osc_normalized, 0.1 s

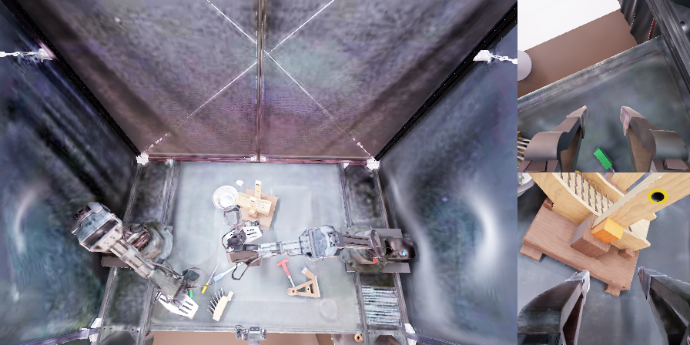R 89 17 100, 70 -30 -65, 10 -86 51, 44. L -250 293 65, -32 13 -94, 41 91 -1, 35. Camera -165 3 1142, 42 -1 -91, 1 -100 1

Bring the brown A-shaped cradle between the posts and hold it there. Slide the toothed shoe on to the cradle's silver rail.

[-0.008, -0.008, 0.006, -0.066, 0.065, 0.066, -0.38, 0.000, 0.000, 0.000, 0.000, 0.000, 0.000, -0.13]
